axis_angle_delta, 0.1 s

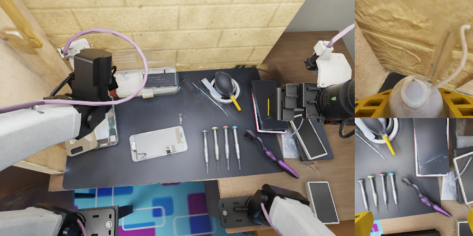R 196 -287 202, 28 -3 -96, -12 -99 -1, 93. L 390 187 97, 80 31 -52, 37 -93 1, 38. Camera 52 -4 570, 36 -7 -93, -8 -100 4

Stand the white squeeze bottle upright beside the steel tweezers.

right position: 0.0 0.0 0.0; gripper: 9.4
left position: -0.2 0.6 0.3; rotation: 0.39 0.03 0.92 2.6; gripper: 3.2
